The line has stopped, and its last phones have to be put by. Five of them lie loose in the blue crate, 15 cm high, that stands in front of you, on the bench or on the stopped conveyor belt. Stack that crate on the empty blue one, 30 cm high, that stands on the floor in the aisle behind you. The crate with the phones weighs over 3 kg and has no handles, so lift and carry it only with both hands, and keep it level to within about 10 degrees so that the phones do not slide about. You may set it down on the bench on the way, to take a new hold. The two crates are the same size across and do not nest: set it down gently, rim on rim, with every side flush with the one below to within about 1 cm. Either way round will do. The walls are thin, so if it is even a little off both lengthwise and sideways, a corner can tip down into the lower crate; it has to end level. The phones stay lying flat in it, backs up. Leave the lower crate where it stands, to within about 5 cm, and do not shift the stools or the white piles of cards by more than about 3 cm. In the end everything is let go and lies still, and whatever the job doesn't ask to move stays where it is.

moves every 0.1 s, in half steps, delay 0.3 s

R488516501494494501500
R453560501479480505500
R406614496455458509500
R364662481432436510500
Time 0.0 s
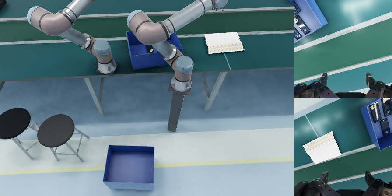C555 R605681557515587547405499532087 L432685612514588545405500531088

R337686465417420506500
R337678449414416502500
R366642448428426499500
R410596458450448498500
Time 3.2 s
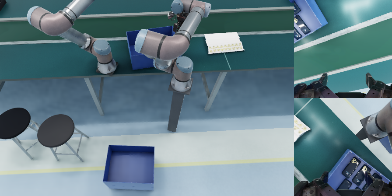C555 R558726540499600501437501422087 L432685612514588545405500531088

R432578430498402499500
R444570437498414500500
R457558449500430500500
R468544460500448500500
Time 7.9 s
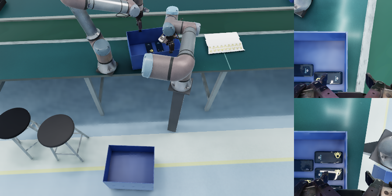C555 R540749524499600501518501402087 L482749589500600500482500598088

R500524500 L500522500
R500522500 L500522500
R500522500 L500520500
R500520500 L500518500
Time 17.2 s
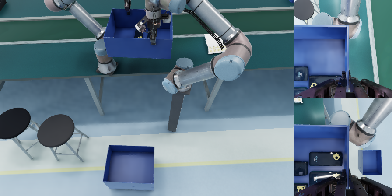C555 R509687466500600500493500400006 L469686543499600500507500600006

R497494455 L500496457
R499498453 L499498455
R498498451 L499500453
R498500451 L498502451
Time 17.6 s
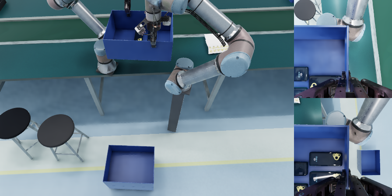C555 R509686460500600500493500400006 L469685538499600500507500600006

R498500451 L498502451
R498502451 L498502451
R497502455 L500502457
R497504455 L500504457
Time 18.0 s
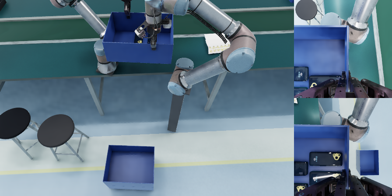C555 R509686455500600500493500400006 L469686532499600500507500600006

R497506455 L498506457
R497508455 L497508455
R497510453 L497510453
R497510453 L497510451
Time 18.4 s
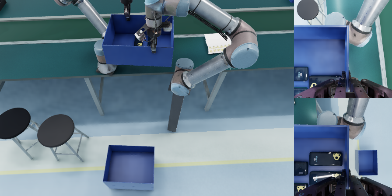C555 R509687449500600500493500400006 L469686527499600500507500600006

R497510451 L497510451
R497510451 L497510451
R497508455 L496510456
R496510458 L496510456
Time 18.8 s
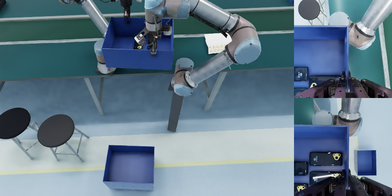C555 R509688444500600500493500400006 L469687521499600500507500600006

R494512458 L494512456
R494514456 L494514456
R494514456 L491514455
R494514456 L491514455500498498495
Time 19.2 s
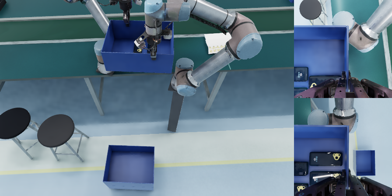C555 R509690438500600500493500400006 L468689516499600500507500600006

R494514456 L491514455
R493516454 L491516455
R492514459 L492514459
R492516459500498500494 L492516459
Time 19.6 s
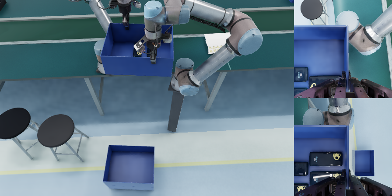C555 R508692433500600500493500400006 L467691510499600500507500600006

R491516461 L491516461
R490518459 L490518459
R490520459 L490520459
R490520459 L490520457498498499495
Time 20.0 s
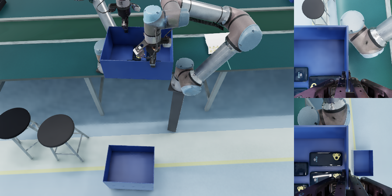C555 R507694428500600500493500400006 L466693505500600500507500600006

R490520459 L490520457
R490520459500498502494 L488520458
R491518461 L489518462
R489520464 L489520462
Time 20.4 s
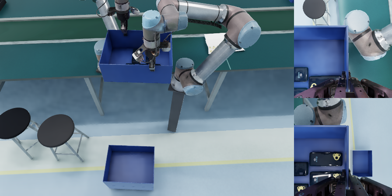C555 R506696424501600501494501400006 L465696500500600500506500600006

R489522464 L489522464
R489524464 L487524462500498500495
R489524464 L487524462
R489526462 L487526462
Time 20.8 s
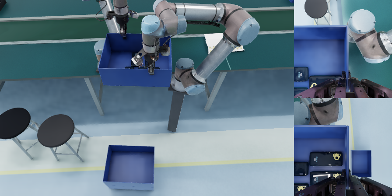C555 R505699419500600501494501400006 L463698495500600500506500600006

R489526462499498502494 L487526462
R489526462 L487526462
R490524465 L489524464
R490524465 L490526465
